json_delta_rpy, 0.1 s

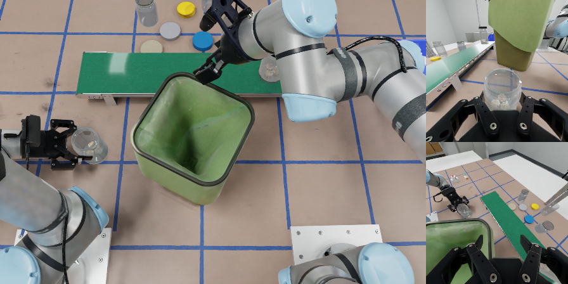R 446 -15 317, 32 48 -82, 84 -55 1, 87. L 347 312 61, 16 -88 -45, -98 -18 0, 76. Camera 0 -5 926, 38 -3 -93, -2 -100 3

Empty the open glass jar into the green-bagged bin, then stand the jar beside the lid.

{"right": {"position": {"x": -10.6, "y": -11.1, "z": -6.2}, "rotation": {"roll": 0.4, "pitch": 0.0, "yaw": 0.8}}, "left": {"grip": 0.40}}
